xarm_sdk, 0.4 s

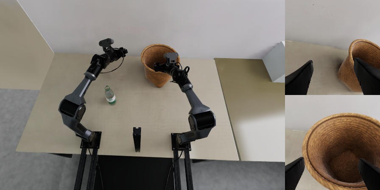R 426 -148 295, 76 33 -56, 27 -95 -19, 89. L 461 120 354, 81 -27 -52, -3 -90 43, 69. Camera -197 -28 1050, 47 0 -89, 3 -100 2
right.set_servo_cartesian([426.2, -148.4, 295.5, -161.3, -53.9, 0.4])
right.set_gripper_position(761)
left.set_servo_cartesian([461.2, 120.2, 353.9, 140.6, -47.7, 29.3])
left.set_gripper_position(586)

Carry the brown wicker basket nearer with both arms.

right.set_servo_cartesian([492.6, -254.2, 280.7, -157.7, -42.6, -12.9])
right.set_gripper_position(578)
left.set_servo_cartesian([523.3, 32.7, 294.1, 142.1, -42.2, 27.3])
left.set_gripper_position(538)
